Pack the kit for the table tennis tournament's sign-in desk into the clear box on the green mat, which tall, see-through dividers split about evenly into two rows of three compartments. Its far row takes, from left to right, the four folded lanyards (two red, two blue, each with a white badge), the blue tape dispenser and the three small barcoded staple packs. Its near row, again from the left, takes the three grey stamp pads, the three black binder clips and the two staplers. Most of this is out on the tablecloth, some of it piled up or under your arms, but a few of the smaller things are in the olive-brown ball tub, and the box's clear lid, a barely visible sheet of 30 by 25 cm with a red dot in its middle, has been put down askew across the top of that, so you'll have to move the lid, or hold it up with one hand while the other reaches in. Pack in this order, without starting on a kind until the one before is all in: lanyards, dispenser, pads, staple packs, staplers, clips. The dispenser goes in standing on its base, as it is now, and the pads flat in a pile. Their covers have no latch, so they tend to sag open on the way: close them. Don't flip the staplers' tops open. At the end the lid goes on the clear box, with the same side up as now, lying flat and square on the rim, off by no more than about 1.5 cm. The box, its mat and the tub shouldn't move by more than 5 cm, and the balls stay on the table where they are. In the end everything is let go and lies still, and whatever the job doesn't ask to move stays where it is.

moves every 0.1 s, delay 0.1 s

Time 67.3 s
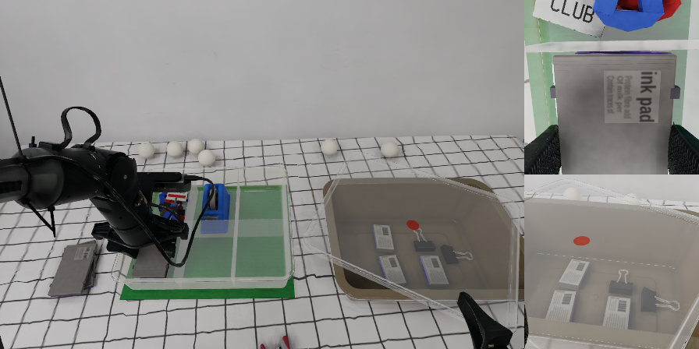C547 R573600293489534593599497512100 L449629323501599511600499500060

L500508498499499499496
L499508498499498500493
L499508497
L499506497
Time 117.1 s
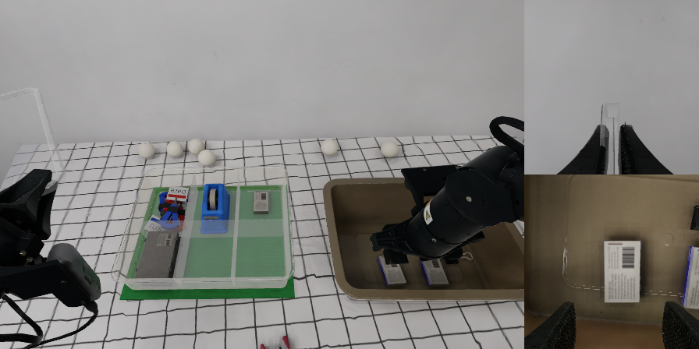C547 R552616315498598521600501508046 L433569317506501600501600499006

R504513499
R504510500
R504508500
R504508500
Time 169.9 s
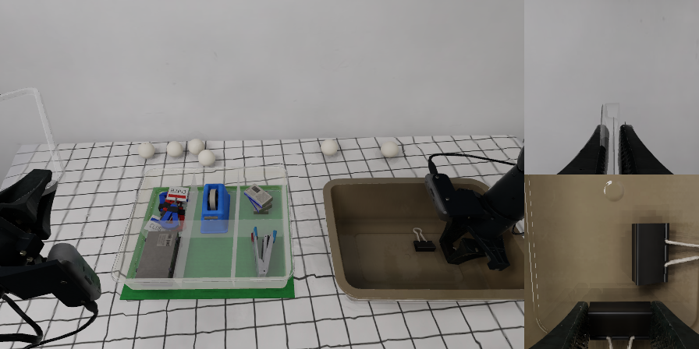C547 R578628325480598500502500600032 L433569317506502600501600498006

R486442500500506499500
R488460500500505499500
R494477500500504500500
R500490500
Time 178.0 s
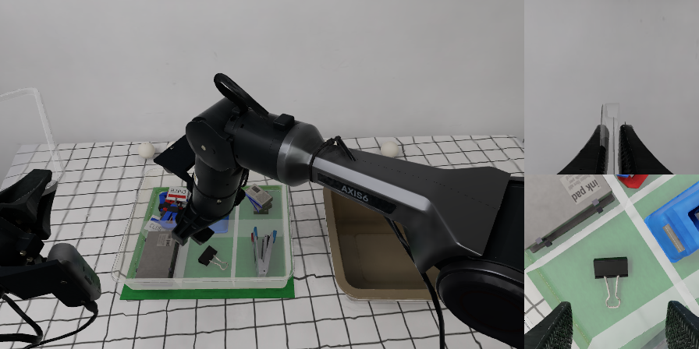C547 R478607325478597515557500582050 L433569317506502600501600498006

R543499505498514499500
R540500504498513499500
R541500505498513499500
R542500505498514500500
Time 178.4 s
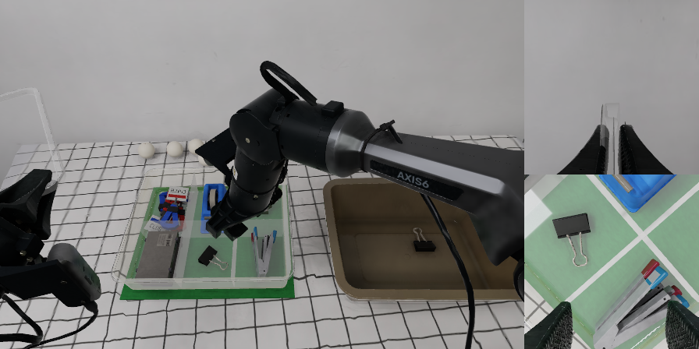C547 R491607326482597515567501574050 L433569317506502600501600498006

R541501504498513500500
R542501505499514500500
R543501505499514499500
R540501504499513499500
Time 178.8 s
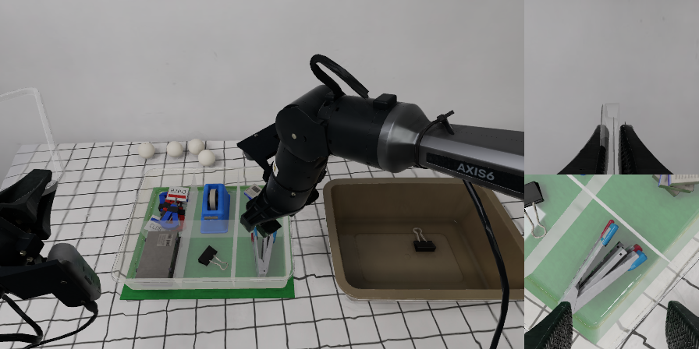C547 R505607326485598516577502564050 L433569317506502600501600498006

R541501504499513499500
R543501504499514500500
R541501503499513500500
R542501503499514500500
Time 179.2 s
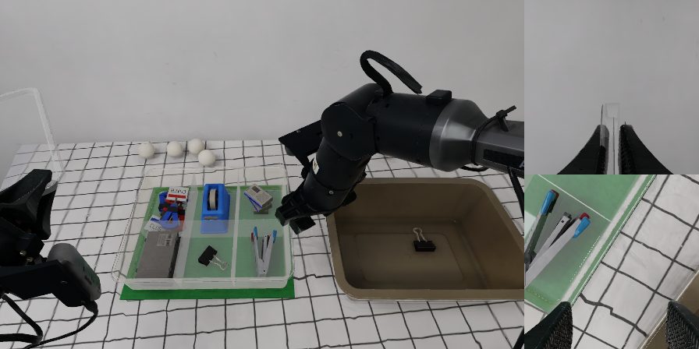C547 R519606327488598517585502552050 L433569317506502600501600498006

R543501503499514499500
R541502503499513499500
R542502503499513499500
R544502503499514500500
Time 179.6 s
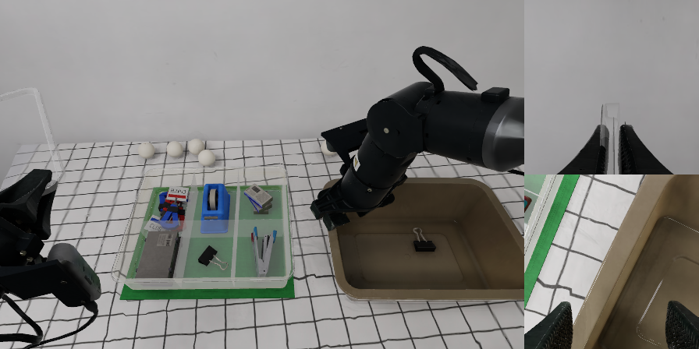C547 R532606327491598518592501540050 L433569317506502600501600498006

R541501503499513500500
R542501503499513500500
R543502502499514500500
R540502501499513500500
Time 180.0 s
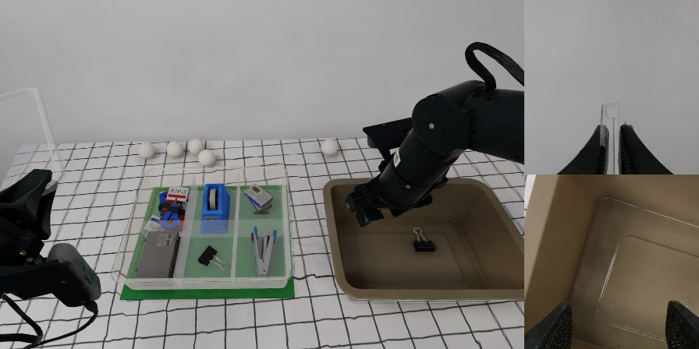C547 R546606328494598518596501527050 L433569317506502600501600498006

R541504501499513500500
R542505501500513500500
R540506501500513500500
R537511502500512500500
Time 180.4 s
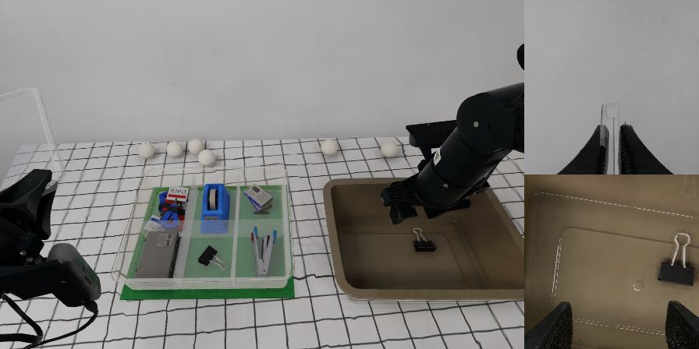C547 R560607328497598519599501512050 L433569317506502600501600498006

R532514502500511499500
R529515502500510499500
R524514501500509500500
R516515501499506500500
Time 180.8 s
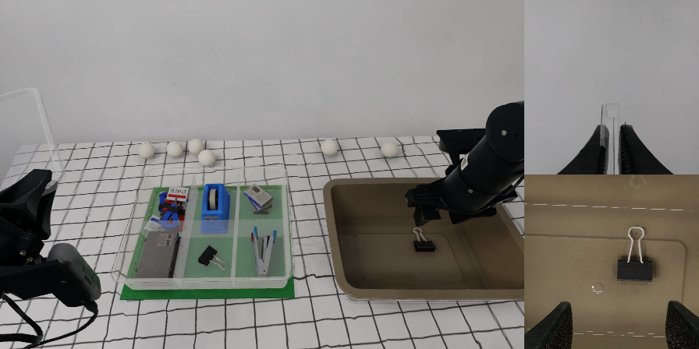C547 R569611328499598520600500502050 L433569317506502600501600498006

R509517501499504500500
R504517500
R503517500498502500500
R503515500498502500500
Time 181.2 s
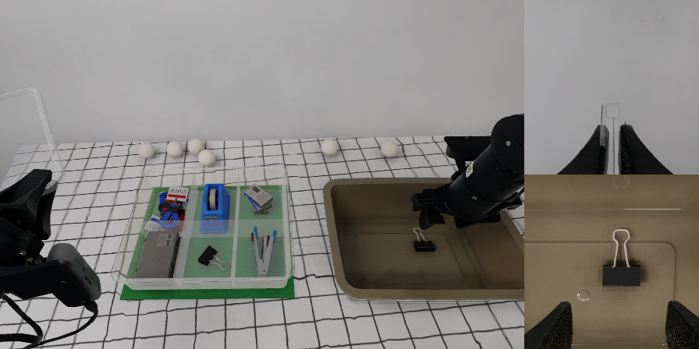C547 R570614329500598521600500500050 L433569317506502600501600498006

R503515500498503500500
R503515499498503500500
R503514499498502500500
R503511499
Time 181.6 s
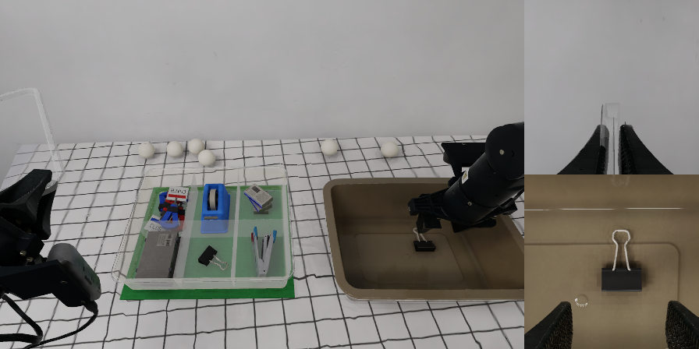C547 R570617329500598521600501499050 L433569317506502600501600498006

R503508499
R503506499
R503506499
R503506499
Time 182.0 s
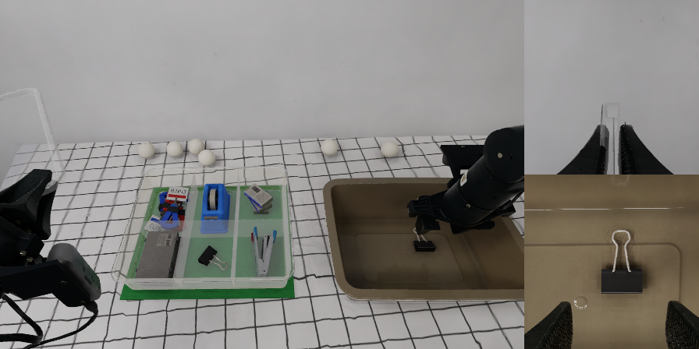C547 R571618329500598521600501499050 L433569317506502600501600498006

R502505499
R501503499
hold
hold
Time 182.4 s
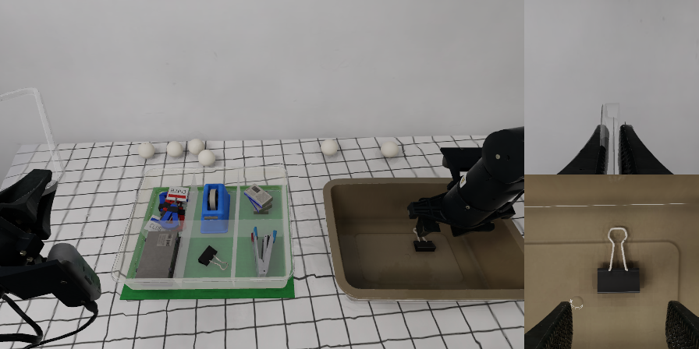C547 R571619329500598520600500498050 L433569317506502600501600498006

hold
R500509503
R501517506500501500500
R501525507
R501529507501502500500
R500527505
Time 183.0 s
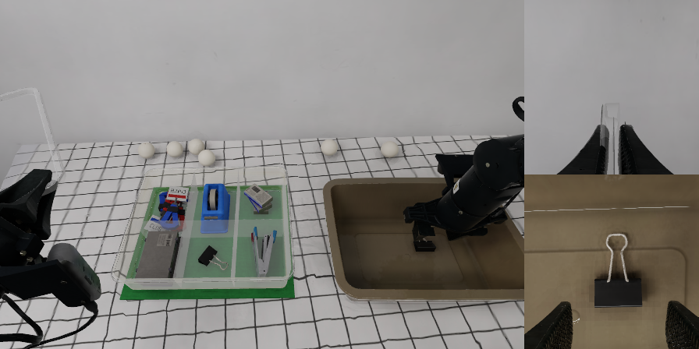C547 R571627330500598519600500497050 L433569317506502600501600498006

R500524503
R500517502
R499512502
R499506502500500500494
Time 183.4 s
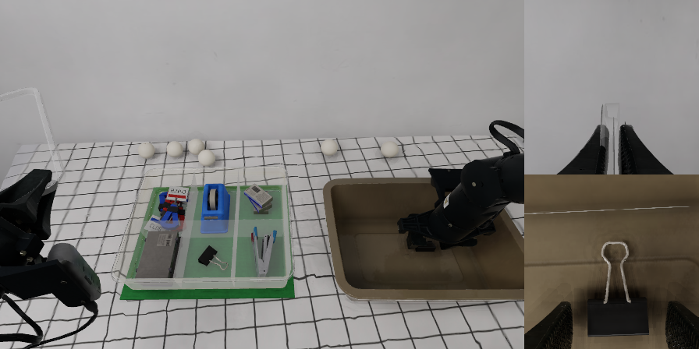C547 R571634331500598519600500496050 L433569317506502600501600498006

R499503501500500500494
R499501500500500500488
R499499501501500500488
R499499501501499500488
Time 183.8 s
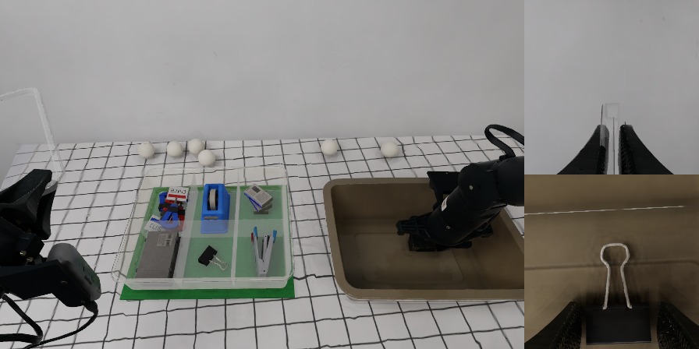C547 R571634331500598519600500495035 L433569317506502600501600498006

R499499501500499500488
R500499500500499500488
R500500500500500500488
R500500500500499500494
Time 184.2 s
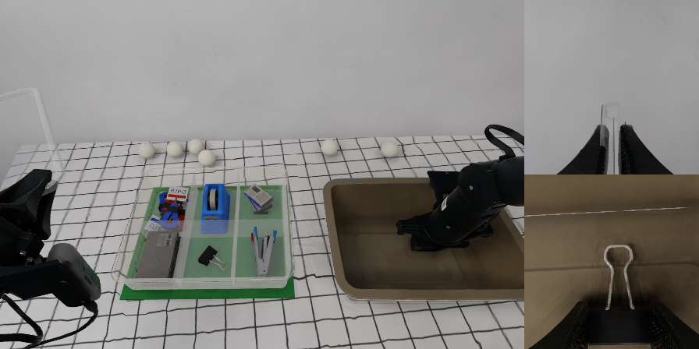C547 R571634331500598519600501495032 L433569317506502600501600498006

R500499500500500500494
R500492500500500500494
R500484500500500500504
R499469499
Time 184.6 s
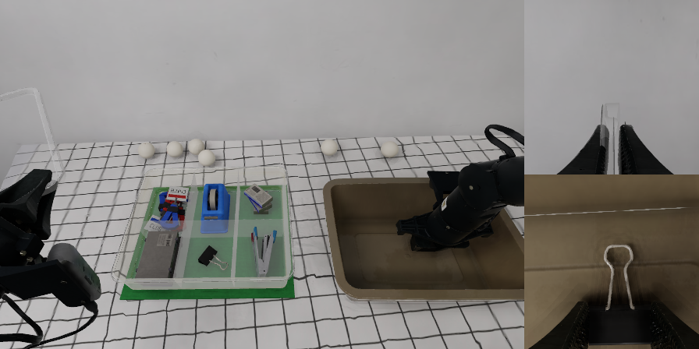C547 R572634331501598519600500496032 L433569317506502600501600498006

R499454500501499500500
R491446499500496500500
R482444498500493500500
R484461498500495500500
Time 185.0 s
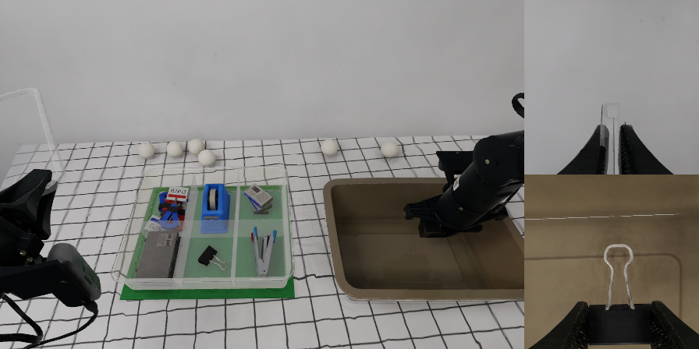C547 R570619331501598519600499499032 L433569317506502600501600498006

R490479498500497501500
R496492498
R498495499
R499495500
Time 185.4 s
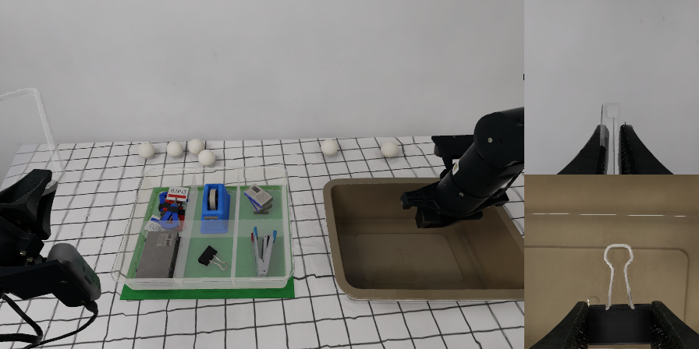C547 R567615330500598519600500502032 L433569317506502600501600498006

R499495500
R499496500
R499497501
R500498501
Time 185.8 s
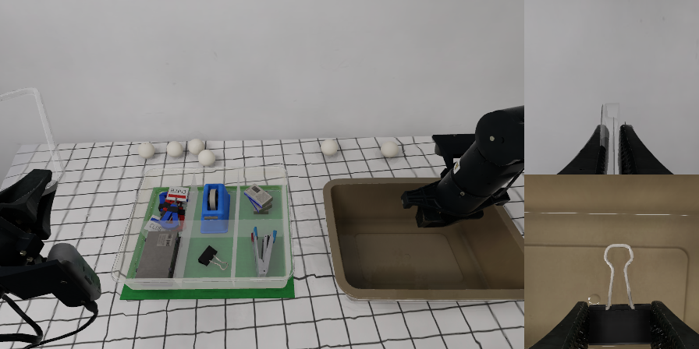C547 R567614330500598519600500502032 L433569317506502600501600498006

hold
hold
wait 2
R491492499500498500500
R482483499500497500500
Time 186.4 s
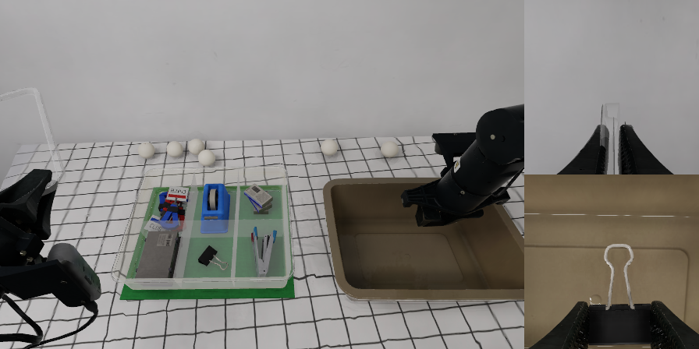C547 R567613331500598519600500502032 L433569317506502600501600498006

R470482498500495500500
R460486497499495500500
R463492497499496500500
R462496497499496499500
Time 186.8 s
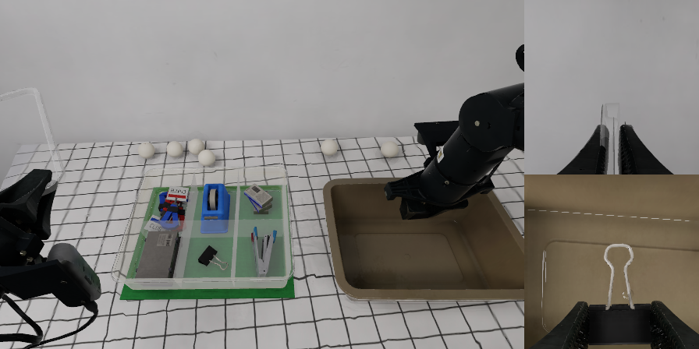C547 R555607330497598520600501509032 L433569317506502600501600498006

R461500497499495499500
R463503497499496499500
R461504497499495499500
R460504497499495498500
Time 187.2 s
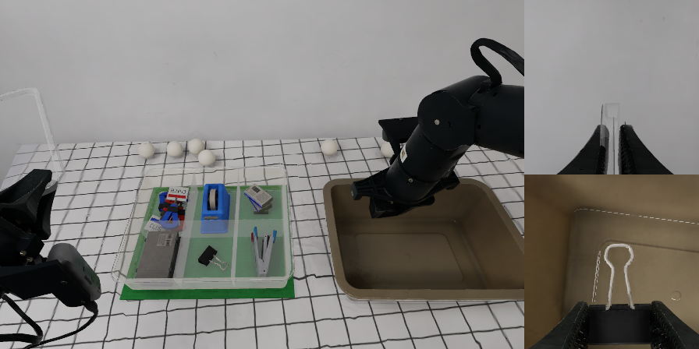C547 R543606330495598520599502514032 L433569317506502600501600498006

R462505498499495498500
R461505498499495498500
R460505497499495499500
R462505497499496499500
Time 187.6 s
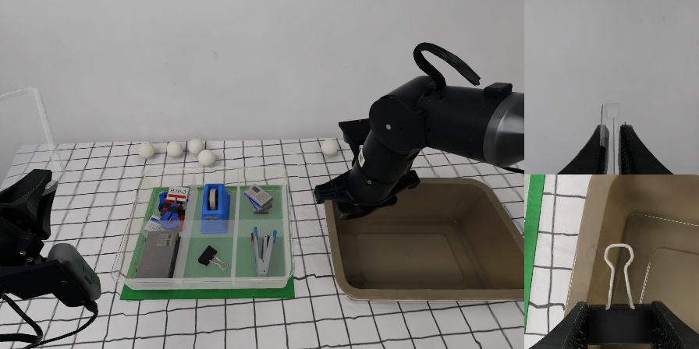C547 R529606329494598519598501521032 L433569317506502600501600498006

R461505497499496498500
R460505498499495498500
R462505498499495498500
R461504497499495498500
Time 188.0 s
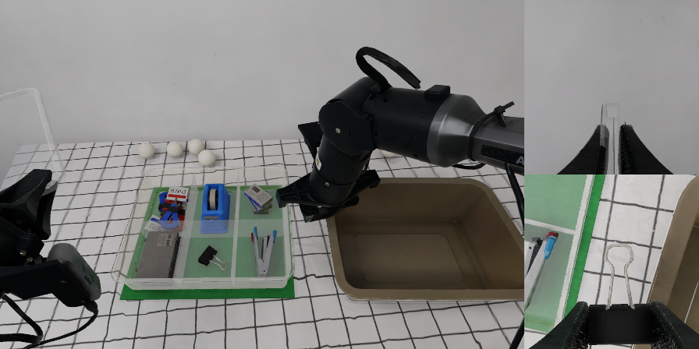C547 R515606329493598519596502527032 L433569317506502600501600498006

R460504497499495498500
R462505497500496498500
R461505497501495499500
R460506497502495500500
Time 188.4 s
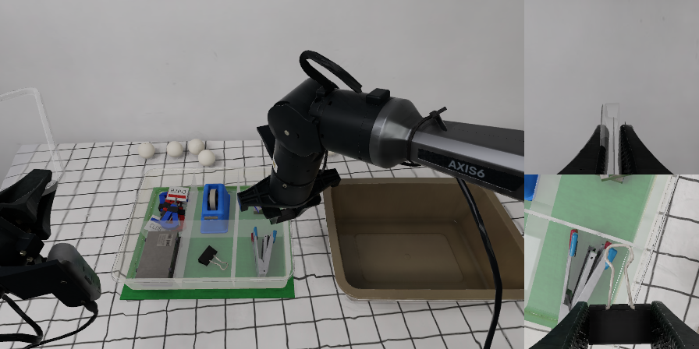C547 R502605328492598518594502533032 L433569317506502600501600498006

R462505497502495501500
R461507497502495501500
R459508498503495501500
R461510498503495501500
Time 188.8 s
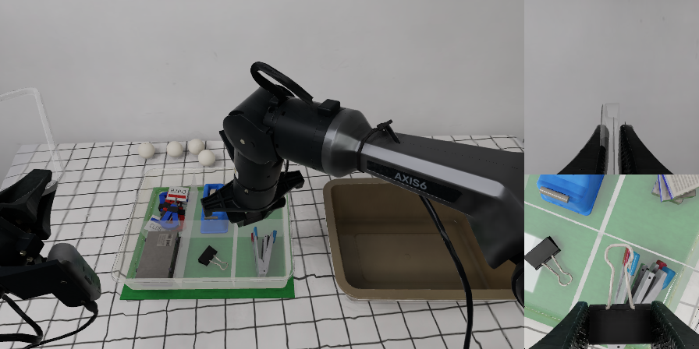C547 R488606328487597521592504539032 L433569317506502600501600498006

R462515497502495501500
R462519498502495501500
R465520498502495500500
R474530498500496498500
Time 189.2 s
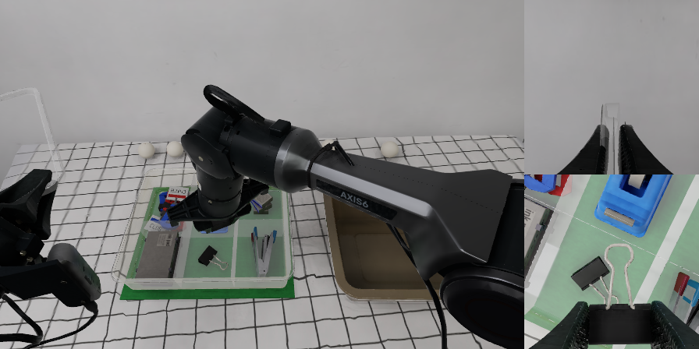C547 R476610327484596522589505545032 L433569317506502600501600498006

R483539499498497496500
R490538500498498495500
R495538500498498495500
R497537500498499495500
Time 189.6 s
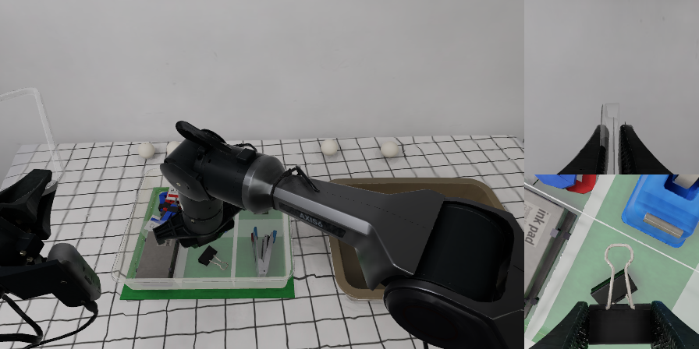C547 R472621327488597519588502547032 L433569317506502600501600498006

R498531501499499497500
R497526501499499498500
R497516501500499499514
R498511500500499499508
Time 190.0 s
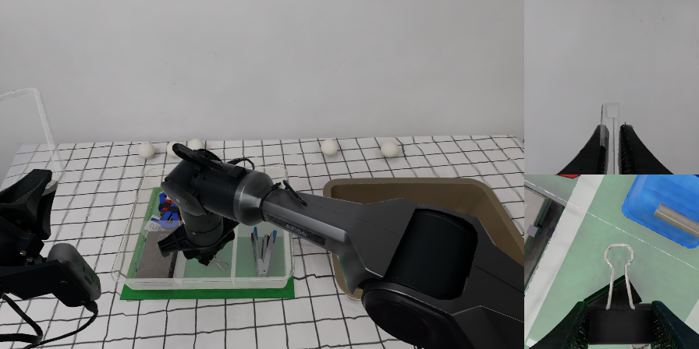C547 R472629327491598516588501547036 L433569317506502600501600498006

R497498500
R498488500
R499475499503499502500
R501465497504499504500
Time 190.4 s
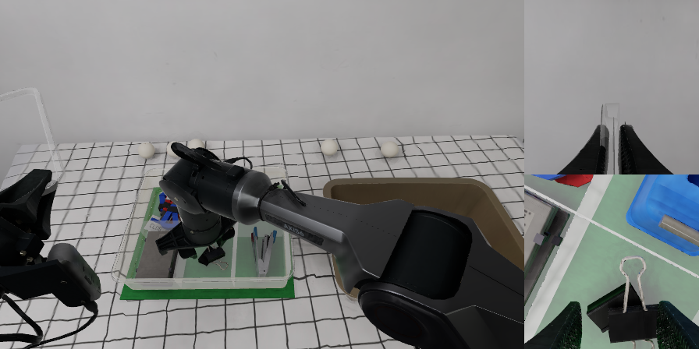C547 R471626327489598517588501547040 L433569317506502600501600498006

R500456498506499507500
R500452499507499508500
R499469499505499506500
R499486499503500503500
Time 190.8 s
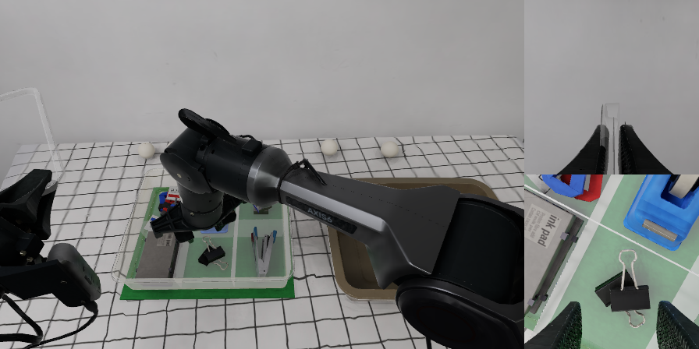C547 R472610327482596523588506548040 L433569317506502600501600498006

hold
R499504499
R498503500
R498503500
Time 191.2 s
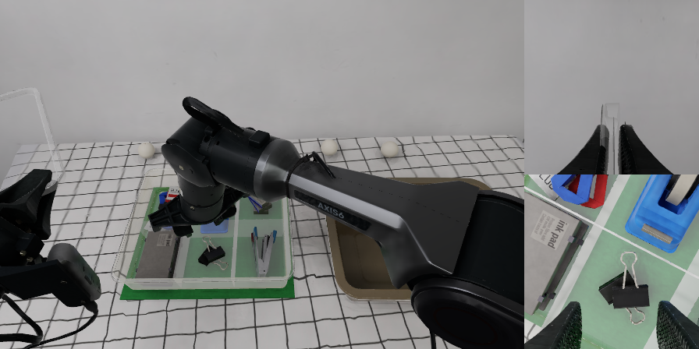C547 R472609327481595523588506548040 L433569317506502600501600498006

R498503500
R499503500
R500503500
R500502500
